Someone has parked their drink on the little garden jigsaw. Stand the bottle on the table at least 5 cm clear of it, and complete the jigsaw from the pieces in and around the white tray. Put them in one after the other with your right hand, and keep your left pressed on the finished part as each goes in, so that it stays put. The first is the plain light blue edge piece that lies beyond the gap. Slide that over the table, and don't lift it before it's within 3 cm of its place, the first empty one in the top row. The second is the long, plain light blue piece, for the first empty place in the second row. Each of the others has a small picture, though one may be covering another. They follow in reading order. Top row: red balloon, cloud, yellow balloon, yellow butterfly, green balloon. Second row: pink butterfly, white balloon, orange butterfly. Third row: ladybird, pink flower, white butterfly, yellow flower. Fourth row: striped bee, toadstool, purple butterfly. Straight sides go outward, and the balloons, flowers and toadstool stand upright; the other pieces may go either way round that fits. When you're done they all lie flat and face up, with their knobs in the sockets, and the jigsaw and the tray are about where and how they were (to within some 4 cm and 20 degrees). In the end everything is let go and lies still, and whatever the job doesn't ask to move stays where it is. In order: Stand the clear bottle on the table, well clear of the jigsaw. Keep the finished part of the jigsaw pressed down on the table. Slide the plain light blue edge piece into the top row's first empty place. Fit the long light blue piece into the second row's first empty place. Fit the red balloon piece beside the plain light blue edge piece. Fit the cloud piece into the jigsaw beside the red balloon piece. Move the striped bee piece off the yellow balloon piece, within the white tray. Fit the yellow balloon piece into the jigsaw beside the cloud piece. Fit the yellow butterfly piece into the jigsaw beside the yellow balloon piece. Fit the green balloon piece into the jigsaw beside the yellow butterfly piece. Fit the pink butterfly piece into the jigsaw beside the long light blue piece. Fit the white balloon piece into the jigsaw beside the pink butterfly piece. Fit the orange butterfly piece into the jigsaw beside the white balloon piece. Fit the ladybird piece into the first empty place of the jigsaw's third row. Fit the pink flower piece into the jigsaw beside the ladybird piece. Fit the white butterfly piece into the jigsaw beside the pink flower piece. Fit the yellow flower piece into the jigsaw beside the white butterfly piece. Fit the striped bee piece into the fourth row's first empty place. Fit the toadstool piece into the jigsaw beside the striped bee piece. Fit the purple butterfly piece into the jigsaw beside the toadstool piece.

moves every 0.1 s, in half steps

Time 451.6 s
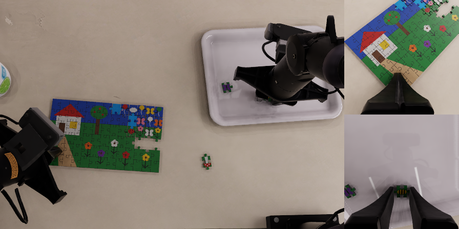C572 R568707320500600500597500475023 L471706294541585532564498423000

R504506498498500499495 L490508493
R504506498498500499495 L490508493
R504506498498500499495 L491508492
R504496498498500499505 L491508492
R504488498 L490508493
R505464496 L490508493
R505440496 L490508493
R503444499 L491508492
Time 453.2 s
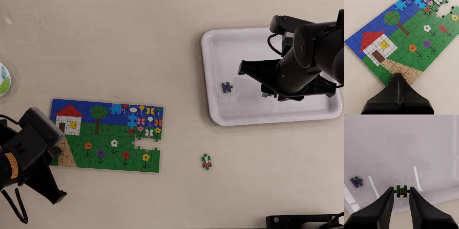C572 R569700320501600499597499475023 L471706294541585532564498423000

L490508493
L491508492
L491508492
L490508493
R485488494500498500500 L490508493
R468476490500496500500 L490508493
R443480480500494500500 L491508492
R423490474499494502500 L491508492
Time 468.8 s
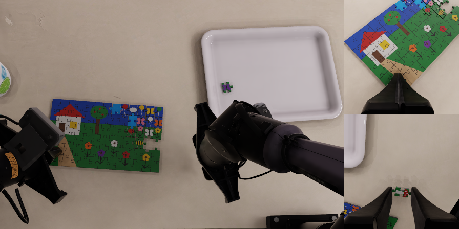C572 R537701289499600500527500404028 L471706294541585532564498424000

L490508493
L490508493
L491508492
L491508492
L490508493
L490508493
L490508493
L491508492
L491508492
L491508492
R500500500500454500500 L490508493
R500500500501406498500 L490508493
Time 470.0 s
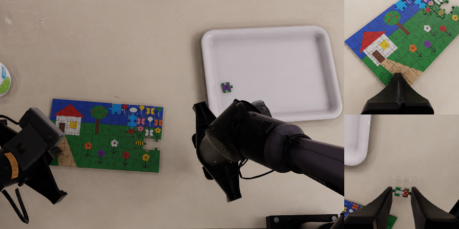C572 R537700289499600500538500408028 L471706294541585532564498424000

R500500500502370497500 L490508493
R501502498502358497500 L491508492
R501502498501354496500 L491508492
R502502497501354496500 L491508492
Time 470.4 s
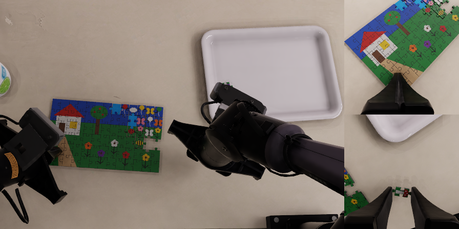C572 R537700289500600500592500461028 L471706294541585532564498424000

R503502495501354496500 L490508493
R502502497502354497500 L490508493
R502502497502354497500 L490508493
R503504495502354497500 L491508492
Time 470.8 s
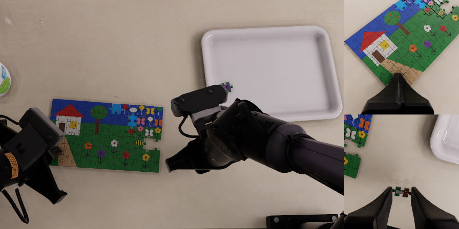C572 R537700289500600501591500541028 L471706294541585532564498424000

R491504499502386497500 L491508492
R480504501499418497500 L490508493
R453504509499442497500 L490508493
R428504513499450497500 L491508492
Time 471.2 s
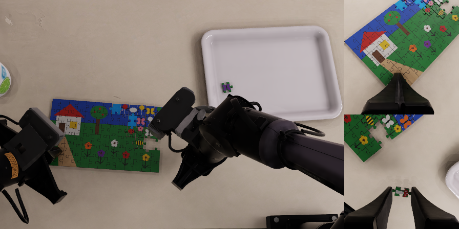C572 R533700291500600501563499577028 L471706294541585532564498424000

R438506508498464499500 L491508492
R435506509498466499500 L490508493
R430506510499464497500 L490508493
R438506508499468497500 L490508493
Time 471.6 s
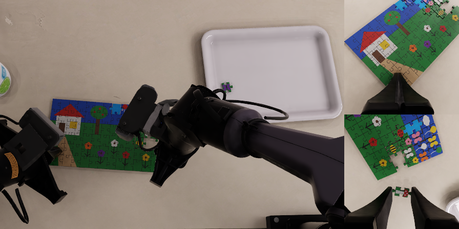C572 R522699294500600502547499588028 L471706294541585532564498424000

R437506507499466497500 L491508492
R441508508498466496500 L491508492
R442508506498468496500 L491508492
R460508501498476499500 L490508493
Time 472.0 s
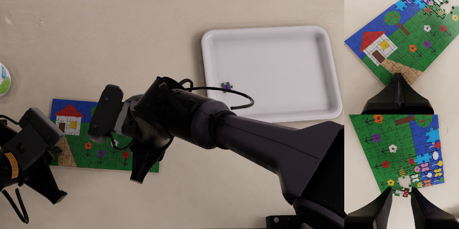C572 R512699296500600502533498595028 L471706294541585532564498424000

R468516500498472499500 L490508493
R473522501499468497500 L490508493
R474522499499468497500 L491508492
R487522498499466497500 L491508492
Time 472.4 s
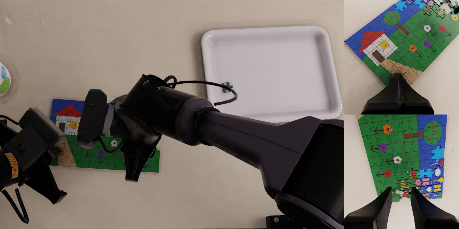C572 R508701298500600502518498598028 L471706294541585532564498424000

R498522499499464497500 L490508493
R503522499499466497500 L490508493
R507522500498472499500 L491508492
R510522502498478499500 L491508492
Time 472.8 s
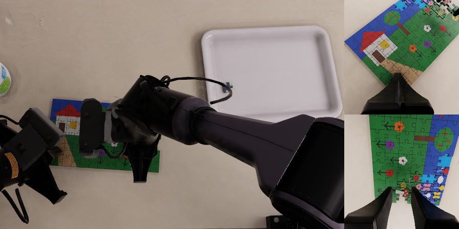C572 R508702298501600501501499600028 L471706294541585532564498424000

R514524505498482499500 L490508493
R512522501498488499500 L490508493
R508520498498494499500 L490508493
R505516496 L491508492
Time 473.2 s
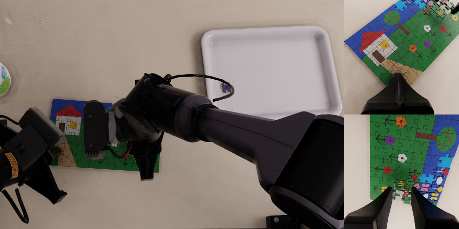C572 R509703299501600501495499600028 L471706294541585532564498424000

R503516495 L491508492
R503516495 L490508493497500505500
R503516495 L490508493
R503512495 L490508493
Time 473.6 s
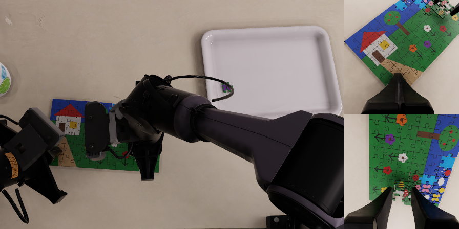C572 R510705299501600501495499600028 L471706294541585532564498424000

R502506497 L490508493
L490508493
L490508493
L490508493
L490508493
L490508493
R504504498500496500500 L490508493
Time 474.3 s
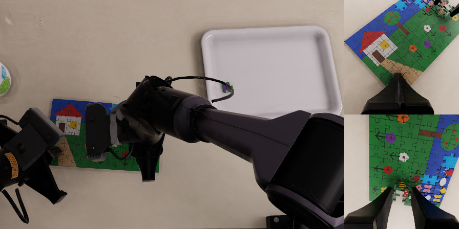C572 R510705298501600501494499600028 L471706294541585532564498424000

R509506497500494500500 L490508493
R514508497 L490508493
R514508500 L490508493
R509502501 L490508493
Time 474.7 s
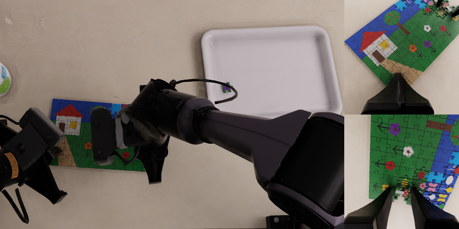C572 R513707298502600500492500600028 L471706294541585532564498424000

R503498502 L491508492
R499496502 L490508493
R499496502 L490508493
R499496502 L490508493
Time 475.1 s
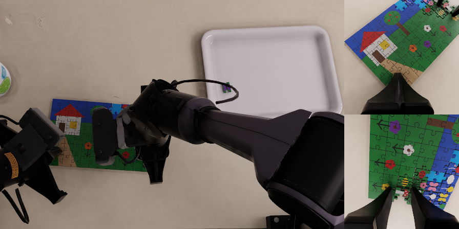C572 R513707298502600500492500600028 L471706294541585532564498424000

R499496502 L491508492
R499496502 L491508492
R499496502 L490508493
R499496502 L490508493
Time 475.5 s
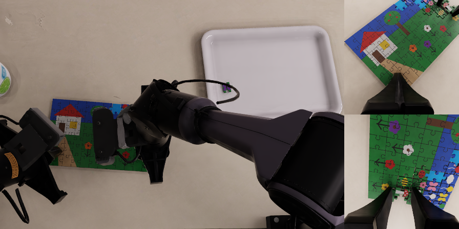C572 R513707298501600501492499600028 L471706294541585533564498424000

L490508493
L491508492
L491508492
L491508492
L490508493
R500500500500500500514 L490508493
R500500500500500500506 L490508493
L491508492
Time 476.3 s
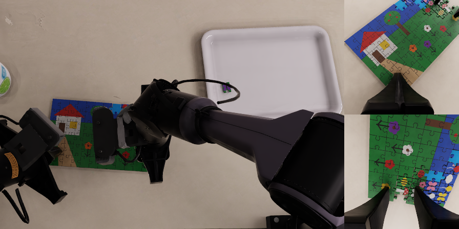C572 R513707298501600501492499600036 L471706294541585533564498424000

L491508492
L491508492
L490508493
L490508493
R500490500 L490508493
R500482500 L491508492495500504500
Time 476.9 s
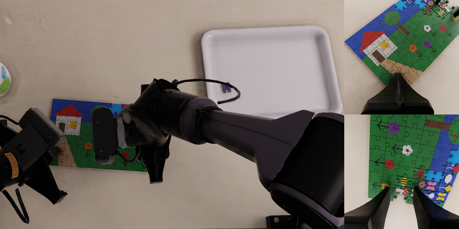C572 R513706298501600501492499600034 L471706294541585532564498424000

R500484500 L491508492
R500490500 L491508492
R499496502 L491508492
R499496502 L490508493
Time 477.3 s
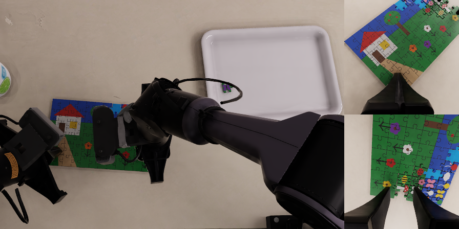C572 R513705298501600501492499600034 L471706294541585532564498424000

R498496503 L490508493
R498496503 L491508492
R498498503 L491508492
L490508493
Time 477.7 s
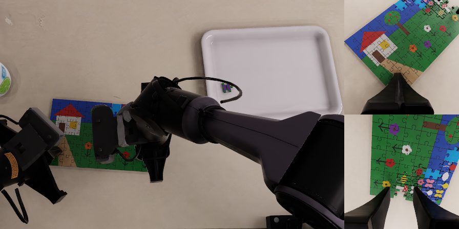C572 R513705298501600501492499600034 L471706294541585532564498424000

L490508493497500505500
L490508493
L491508492497500505500
L490508493
L490508493
R500484500 L490508493
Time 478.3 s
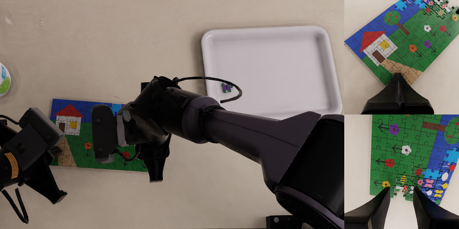C572 R513704298501600501492499600034 L471706294541585532564498424000

R500468500 L490508493
R500472500499546502494 L490508493
R500484500499594502494 L491508492
R501496498497630501500 L491508492
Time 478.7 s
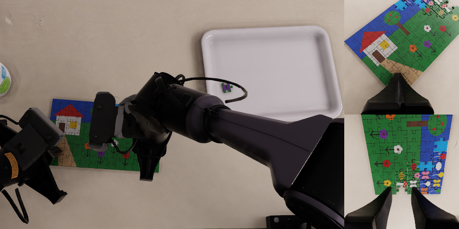C572 R512701298501600501522499598029 L471706294541585532565498424000

R501498498496640502500 L490508493
R498498499498642503500 L490508493
R498500499498642503500 L490508493
R497500498498644503500 L491508492
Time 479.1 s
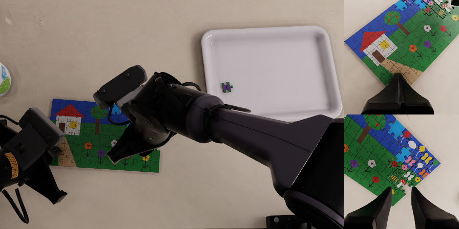C572 R512701298501600500586499551029 L471706294541585532565498424000

R498500496498644503500 L491508492
R496500495496644502500 L490508493
R496500495496642502500 L490508493
R505484503499610502500 L490508493
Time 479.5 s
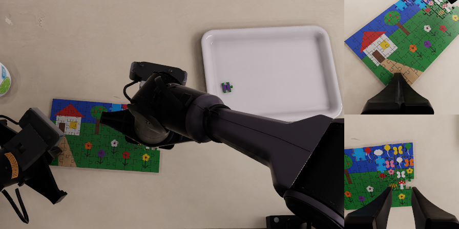C572 R512700298500600500596500473029 L471706294541585532565498424000

R516472509499578502500 L491508492
R539476525500554500500 L491508492
R558486540500546500500 L491508492
R549498531498530499500 L490508493
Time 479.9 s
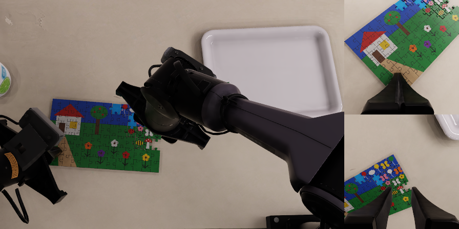C572 R516696303499600500582501442029 L471706294541585532565498424000

R557504530498528496500 L490508493
R564506534498532496500 L490508493
R557506527499526497500 L491508492
R562506531499528497500 L491508492
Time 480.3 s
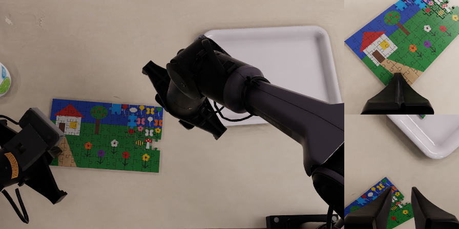C572 R525696309499600499571500430029 L471706294541585532565498424000

R565506536499530497500 L490508493
R553506529499526497500 L490508493
R556506532499528497500 L491508492
R563506536499532497500 L491508492
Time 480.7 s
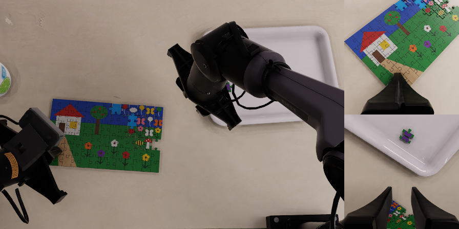C572 R533696315499600499558500419029 L471706294541585532565498424000

R554506530499526497500 L490508493
R551506528499524497500 L490508493
R547508527499522497500 L490508493
R544508528498522499500 L491508492
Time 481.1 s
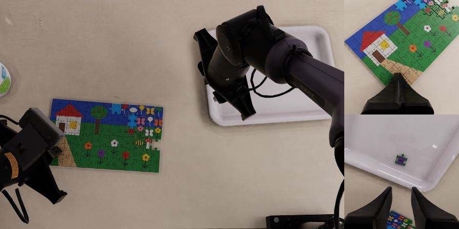C572 R541696321499600500545501411029 L471706294541585532565498424000

R536508522498518499500 L491508492
R529514518498520499500 L491508492
R524518512497524498500 L490508493
R519520511497524498500 L490508493
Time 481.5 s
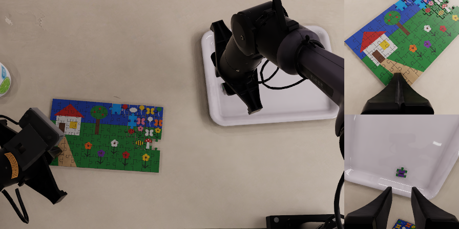C572 R546696324498600500533500406029 L471706294541585532565498424000

R513518509499518497500 L490508493
R508520506499516497500 L491508492
R505522503499516497500 L491508492497502505500
R506526502498516499500 L490508493
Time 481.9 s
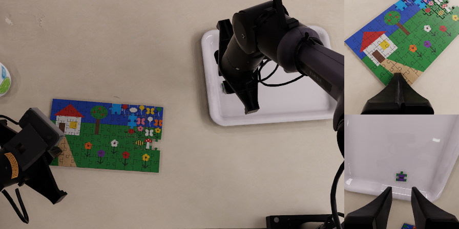C572 R547698325499600499523500403029 L471706294541585532564498424000

R504528501498516499500 L490508493
R504524498498512499500 L491508492
R503520495498506499500 L491508492
R505516493 L491508492
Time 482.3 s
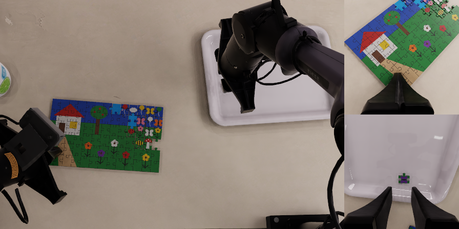C572 R547699326498600501518501402029 L471706294541585532564498423000

R506516492 L490508493
R507516490 L490508493
R505516489 L490508493495500504500
R503514492 L491508492
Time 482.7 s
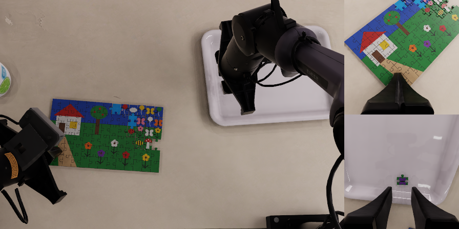C572 R547700325499600500518500402029 L471706294541585532564498423000

R502508497 L491508492
R501504498 L491508492
L490508493497498505500
L490508493497500505500
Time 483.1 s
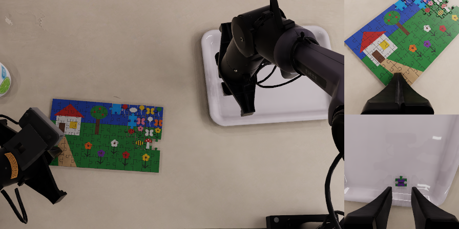C572 R547701325499600499518499402029 L471706294541585532564498423000

L490508493497500505500
L491508492
L491508492
R502508501 L490508493
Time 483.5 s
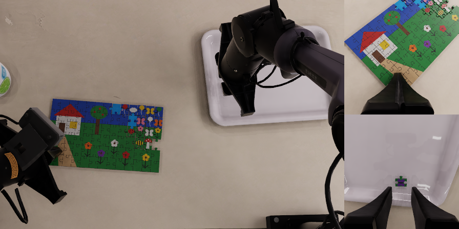C572 R547701325499600499518499402029 L471706294541585532564498423000

R501516503 L490508493
R501520503 L490508493
R501520503 L491508492
R501516503 L491508492
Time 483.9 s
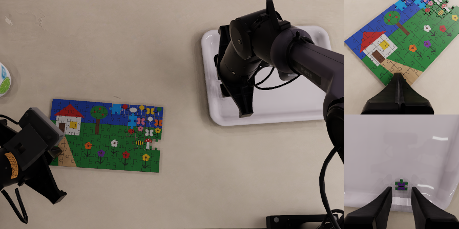C572 R547704325499600499517499402029 L471706294541585532564498423000

R502514501 L490508493
R502516501 L490508493
R502510501 L490508493
R502510501 L491508492
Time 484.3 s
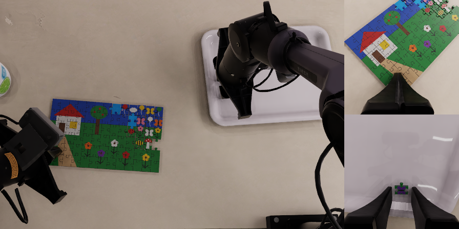C572 R547707325499600499517499402029 L471706294541585532564498423000

R502510501 L491508492
R502508501 L490508493
R500504500 L490508493
R501504498 L490508493
R501504498 L491508492
R501504498 L491508492
R500504500 L490508493
R500504500 L490508493
R501504498 L490508493
R501504498 L491508492
R500504500 L491508492
R500504500 L490508493
L490508493
L490508493
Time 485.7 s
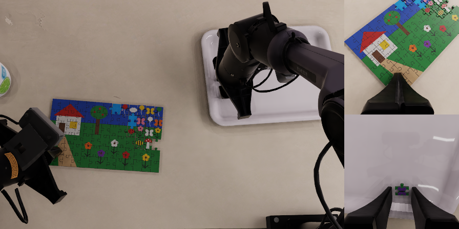C572 R547707325499600499517500402028 L471706294541585532564498423000

R500504500500500500484 L491508492
R500504500500500500484 L491508492
R501504498500500500492 L490508493
R501504498498500499494 L490508493
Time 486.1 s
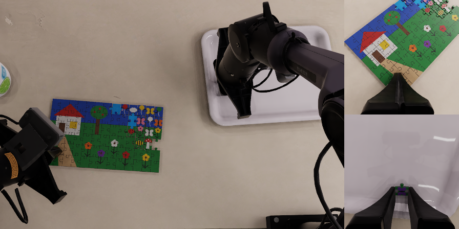C572 R547707325499600500517500401018 L471706294541585532564498423000

R501504498498500499494 L490508493
R501504498498500499494 L491508492
R501494498498500499504 L491508492
R501486498 L490508493
R501462498 L490508493
R500438500 L490508493
R499442502 L491508492
R497454508 L491508492
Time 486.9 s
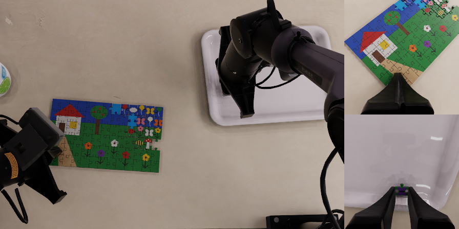C572 R548703324500600497517497402018 L471706294541585532564498423000

R499470509 L490508493
R499474509 L490508493
R498474510 L490508493
R498474510 L491508492
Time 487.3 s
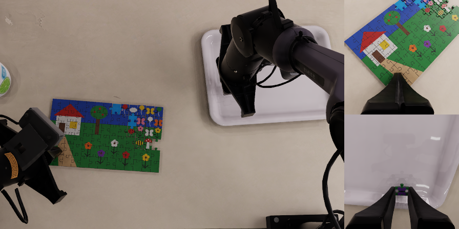C572 R548702324500600498517498402018 L471706294541585532564498423000

R497480508 L491508492
R498488506 L490508493
R499494502 L490508493
L490508493
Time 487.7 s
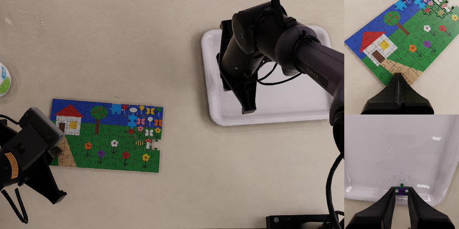C572 R547700325500600499518499402018 L471706294541585532564498423000

L491508492
L491508492
L490508493
R500490500 L490508493
R500478500 L490508493
R500480500501452498500 L491508492
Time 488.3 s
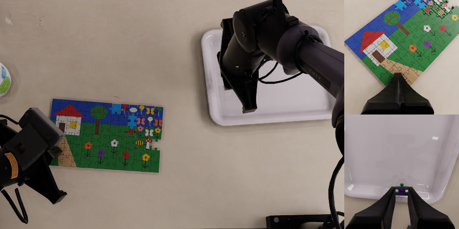C572 R547698325500600499519499402018 L471706294541585532564498423000

R500488500501406498500 L491508492
R500498500502370497500 L490508493
R500500500501358496500 L490508493
R501502498501354496500 L491508492
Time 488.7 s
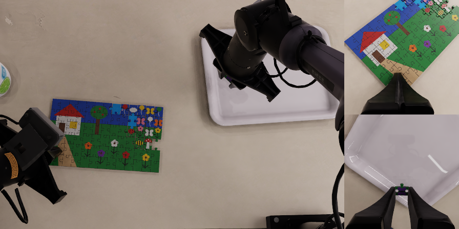C572 R548696325500600500576500435018 L471706294541585532564498423000

R501504498501354496500 L491508492
R501504496501354496500 L490508493
R501504496501354496500 L490508493
R503504495501354496500 L490508493
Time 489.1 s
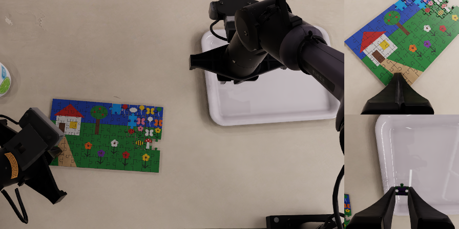C572 R548696325501600500599499512018 L471706294541585532564498423000

R503504495501354496500 L491508492
R490506486499388497500 L491508492
R478506475499422497500 L490508493
R455506459498452499500 L490508493
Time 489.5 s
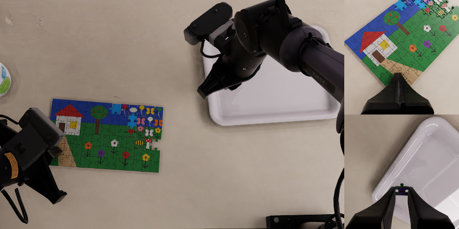C572 R547696324501600500576499565018 L471706294541585532564498423000

R437506447498462499500 L490508493
R438506449500470500500 L491508492
R436506446499472502500 L491508492
R431506445499472502500 L491508492
